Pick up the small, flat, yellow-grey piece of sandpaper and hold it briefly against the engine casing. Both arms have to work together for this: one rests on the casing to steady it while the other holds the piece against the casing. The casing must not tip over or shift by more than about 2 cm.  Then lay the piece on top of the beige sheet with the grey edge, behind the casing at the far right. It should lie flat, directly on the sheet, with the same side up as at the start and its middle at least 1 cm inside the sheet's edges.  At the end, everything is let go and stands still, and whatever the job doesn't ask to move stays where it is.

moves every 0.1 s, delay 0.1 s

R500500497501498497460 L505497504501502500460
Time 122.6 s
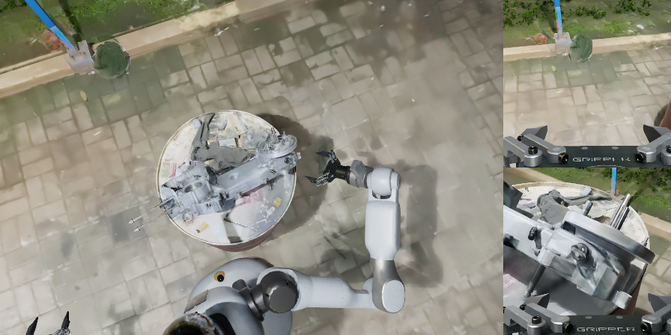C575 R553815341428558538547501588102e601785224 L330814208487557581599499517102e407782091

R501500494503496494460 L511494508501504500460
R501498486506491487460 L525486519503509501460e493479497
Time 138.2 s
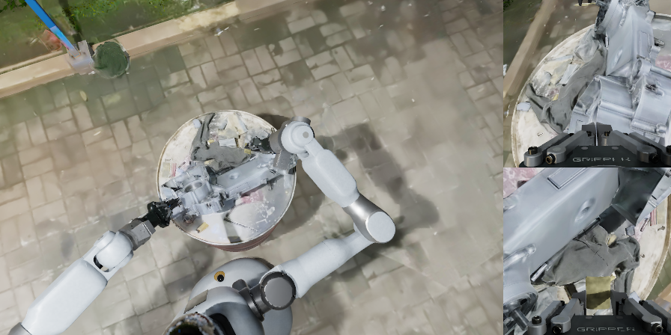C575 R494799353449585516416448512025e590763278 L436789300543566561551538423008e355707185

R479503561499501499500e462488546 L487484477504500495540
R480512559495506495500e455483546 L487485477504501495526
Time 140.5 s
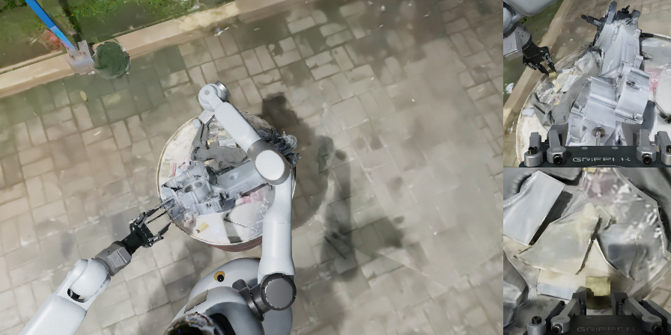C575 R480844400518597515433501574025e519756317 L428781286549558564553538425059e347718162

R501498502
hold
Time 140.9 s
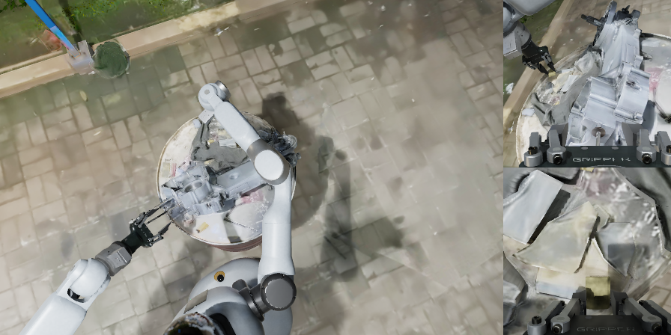C575 R480843400518597516433500574025e518755317 L428781286549558564553538425059e347718162

hold
hold
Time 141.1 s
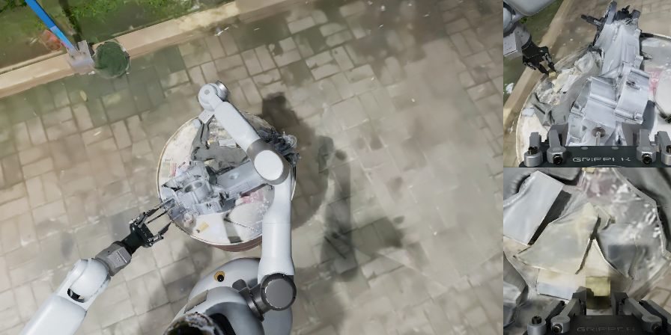C575 R480844400518597515433501574025e518755317 L428781286549558564553538425059e347718162

hold
hold
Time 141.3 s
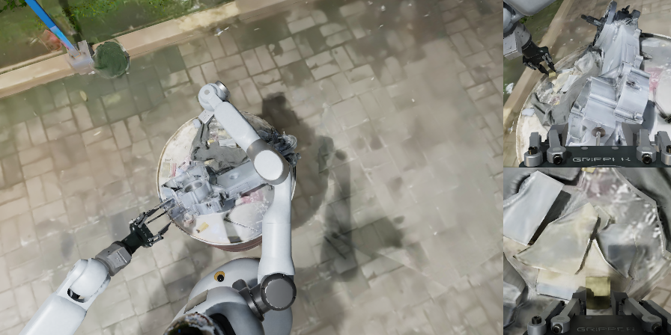C575 R479844400518597515433501574025e518755317 L428781286549558564553538425059e347718162

R501502499
R501504499
R502504499
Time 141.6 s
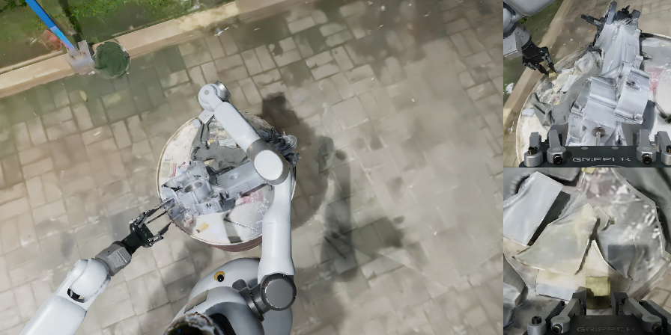C575 R479844400518597515433500574025e518755317 L428781286549558564553538425059e347718162

R503505499
R504507498e498494500
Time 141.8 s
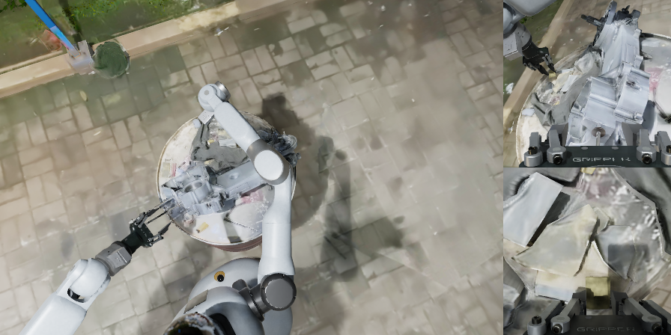C575 R479844400517597516433500574025e519755317 L428781286549558564553538425059e347718162

R504506498e497492499
R505503500
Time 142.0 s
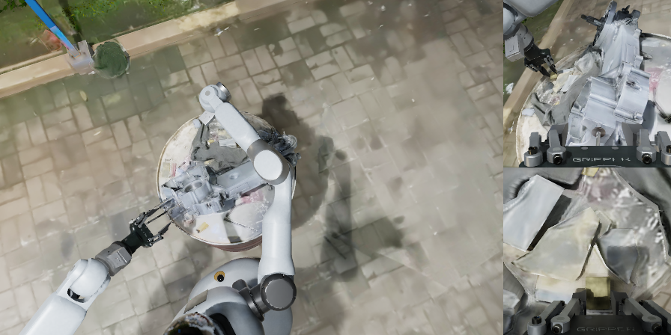C575 R479846399516598515433500574025e519754317 L428781286549558564553538425059e347718162

R501505500
R500505499
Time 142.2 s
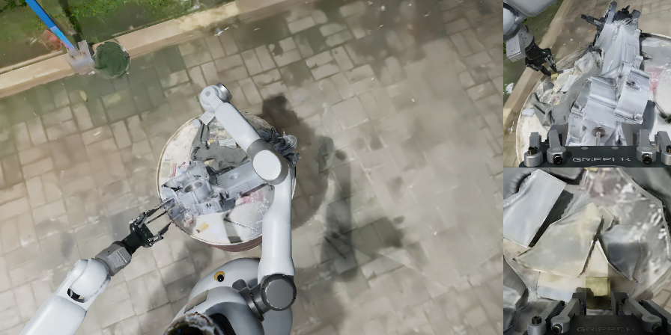C575 R480846400517597515433500574025e518753317 L428781286549558564553538425059e347718162

R501506499
R501506499e494497500
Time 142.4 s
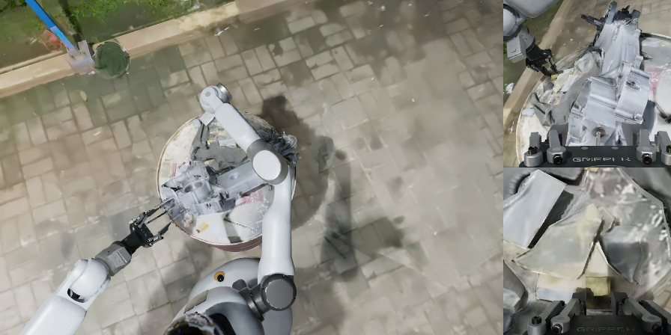C575 R480847400518597515433500574025e518753317 L428781286549558564553538425059e347718162

R501506499e494496500
R503502501
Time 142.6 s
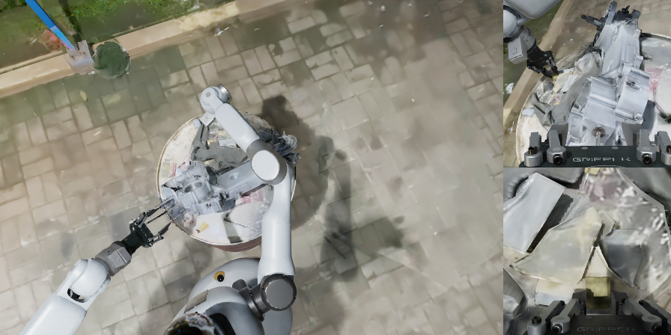C575 R480848399517597515433500574025e518753317 L428781286549558564553538425059e347718162

R500502500
R500502500
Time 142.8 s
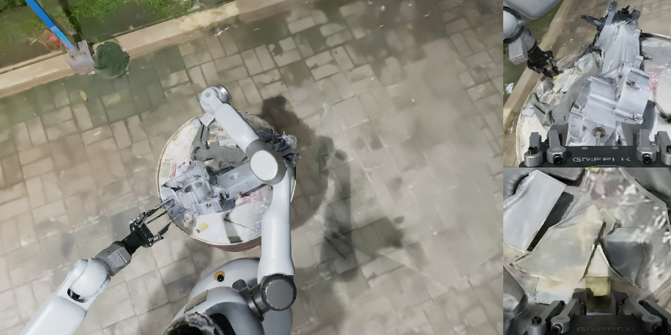C575 R480849400518597515433501574025e517752317 L428781286549558564553538425059e347718162

R500503500
R500504499
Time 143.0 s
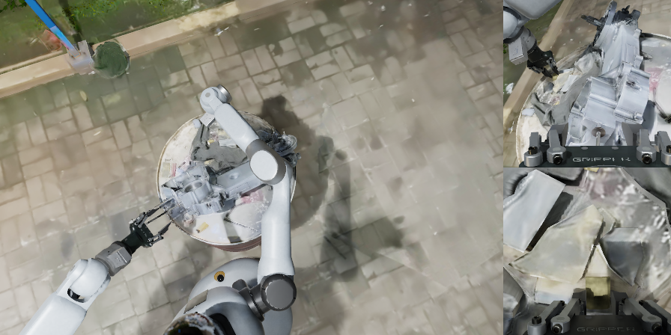C575 R480849400518597516433500574025e517752317 L428781286549558564553538425059e347718162

R501505499e494497500
R501505499e493496500
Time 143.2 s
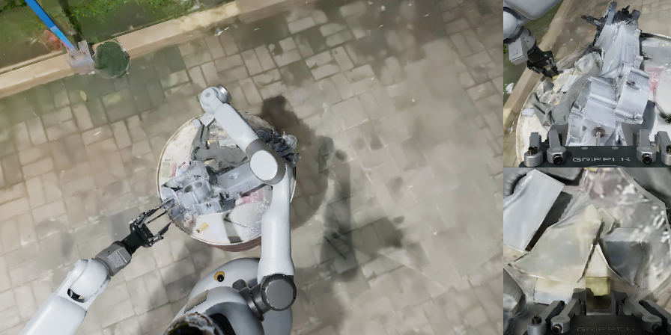C575 R480849400517597515433500574025e517752317 L428781286549558564553538425059e347718162

R500500500500500500500
hold
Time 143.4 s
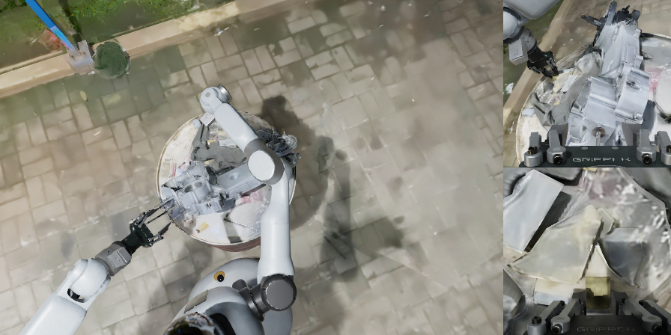C575 R480849400517597515433500574025e516751316 L428781286549558564553538425059e347718162

hold
hold
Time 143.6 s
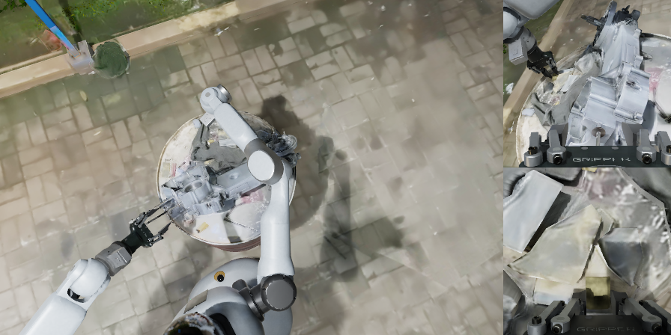C575 R480849400517597516433500574025e516751316 L428781286549558564553538425059e347718162

R501501500500500500514
R501500500500500500512
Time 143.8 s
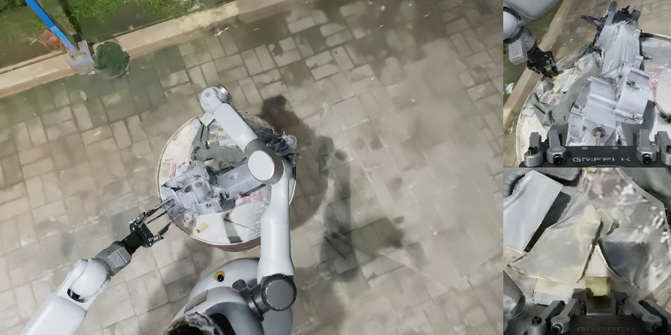C575 R480849400517597516433500574026e516751316 L428781286549558564553538425059e347718162

R501500499500500500509
hold
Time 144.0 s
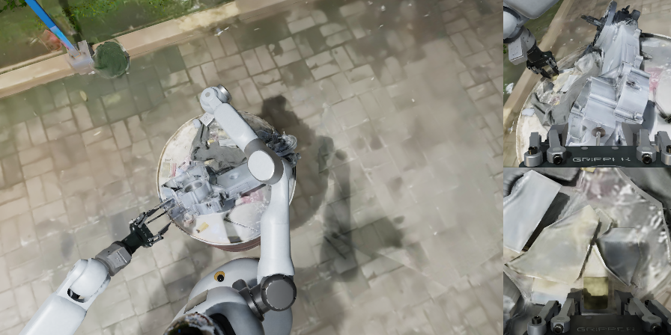C575 R480849400517597516433499574034e516751316 L428781286549558564553538425059e347718162

R501494500
R501487500
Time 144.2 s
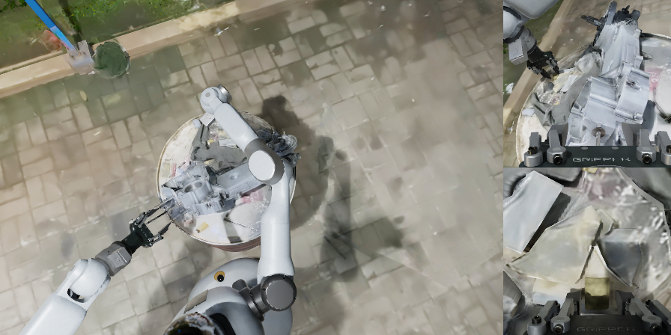C575 R480849400517597515433500574035e516750316 L428781286549558564553538425059e347718162

R500471500
R501458499
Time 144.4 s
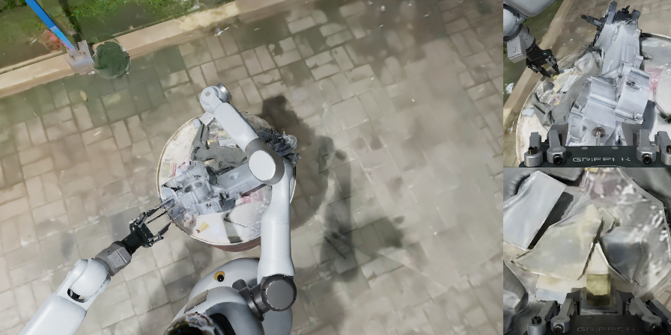C575 R480846399517597515433500574036e517749316 L428781286549558564553538425059e347718162

R501457499501500500524e503471494
R501462497501500500524e503472493
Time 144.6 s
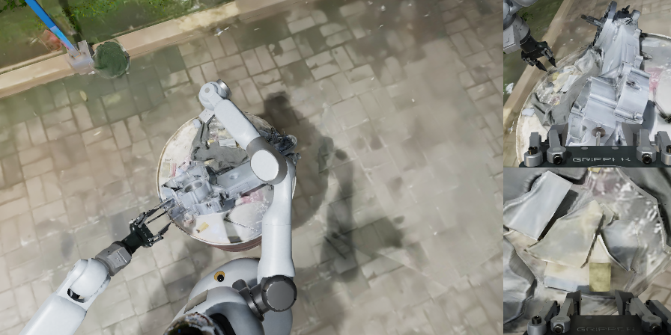C575 R481837399517597515433500575039e518744315 L428781286549558564553538425059e347718162

R503474497501499499517
R500483498500499500505
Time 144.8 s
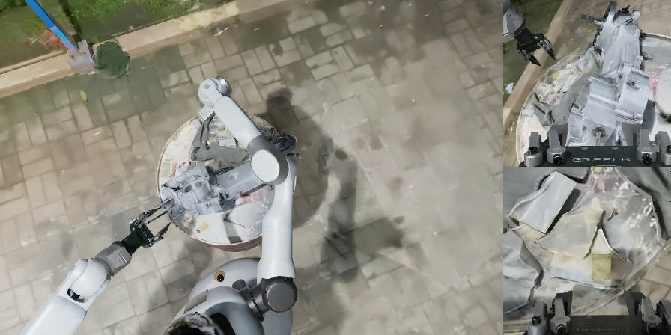C575 R481831398518597516433500575057e518739314 L428781286549558564553538425059e347718162

R501493499
R500497501
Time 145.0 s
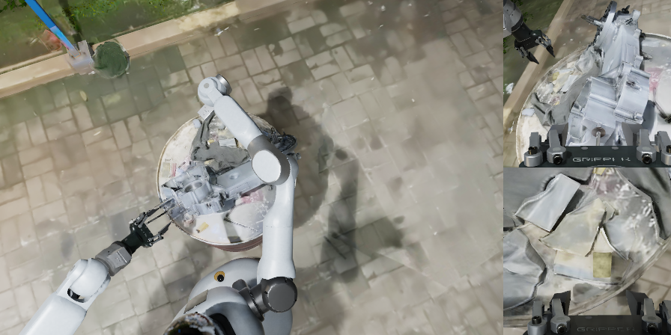C575 R481828398518597515433501574059e519738314 L428781286549558564553538425059e347718162

hold
hold
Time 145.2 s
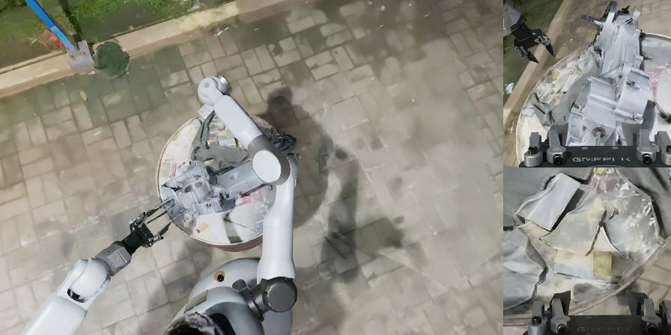C575 R481828398518597515433501574059e519738314 L428781286549558564553538425059e347718162

hold
hold
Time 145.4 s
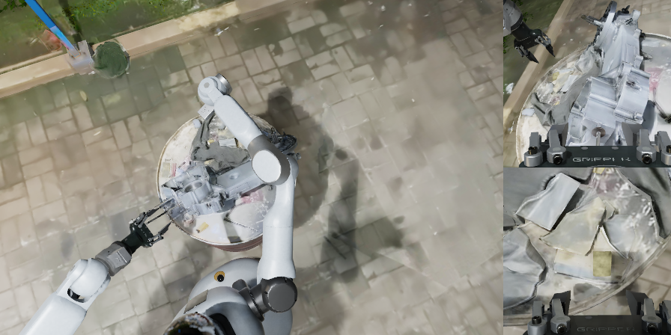C575 R481828398518597515433501574059e519738314 L428781286549558564553538425059e347718162

hold
hold
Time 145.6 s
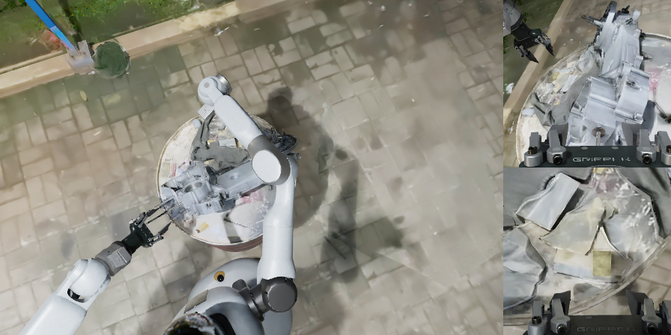C575 R481828398518597515433500574059e519738314 L428781286549558564553538425059e347718162

hold
hold
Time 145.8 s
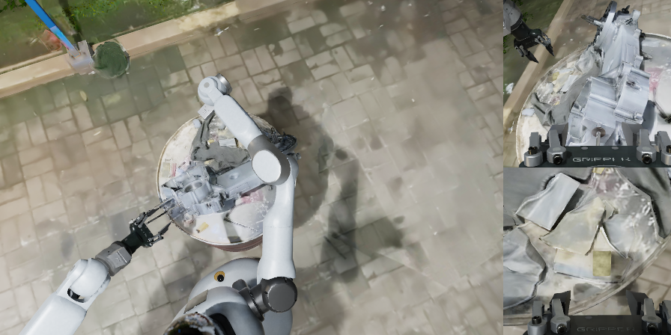C575 R481828398518597515433500574059e519738314 L428781286549558564553538425059e347718162

hold
hold
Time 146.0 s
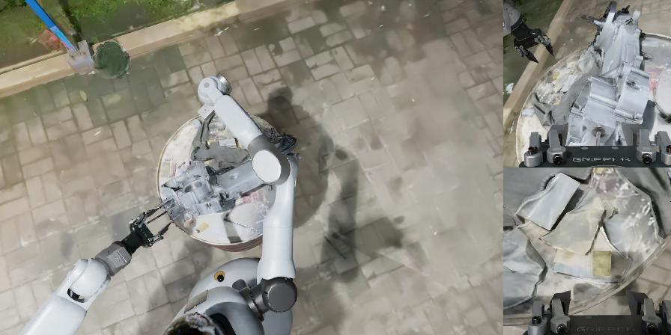C575 R481828398518597515433500574059e519738314 L428781286549558564553538425059e347718162

hold
hold
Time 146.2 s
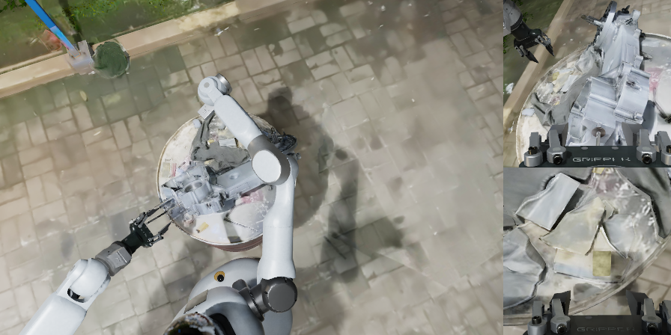C575 R481828398518597515433500574059e519738314 L428781286549558564553538425059e347718162

done
